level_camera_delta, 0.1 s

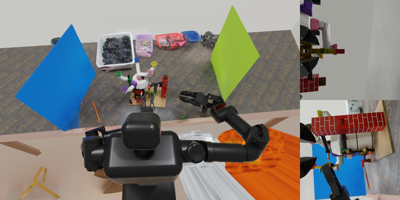R 202 973 583, -93 13 34, -35 -8 -93, 26. L -18 953 590, 9 -41 91, 99 -1 -10, 22. Camera 1178, -1 87 49, 100 1 0

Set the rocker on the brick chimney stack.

R500500500500500500501 L502500504499501501478
